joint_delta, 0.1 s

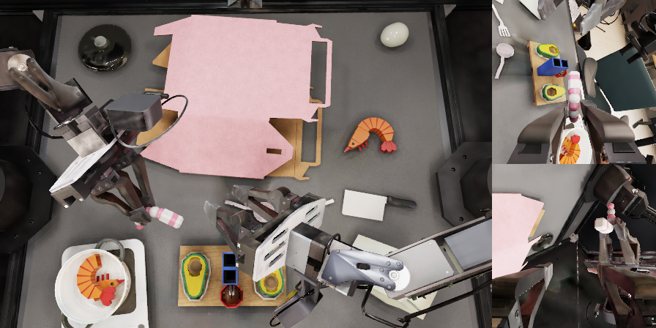R joints 24 2 20 -73 47 -38, -41 24 237, 41 79 -46, -44 61 65, 48. L joints 20 -18 40 -58 66 44, -51 132 217, -65 -49 -58, -72 16 67, 13. Camera -107 -8 698, 24 1 -97, -1 -100 -1

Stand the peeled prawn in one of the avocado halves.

R502482527567551555501 L444493489549445344487
